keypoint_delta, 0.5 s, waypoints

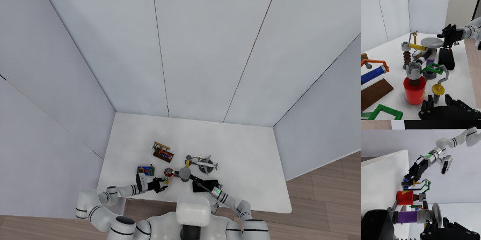R 54 1217 248, -84 -2 54, 3 -100 0, 19. L -112 1300 225, 79 56 25, 31 0 -95, 34. Camera 1349, -1 89 46, 100 1 0

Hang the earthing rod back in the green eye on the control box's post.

R564476486501497500500506500 L514509506499500505502499497
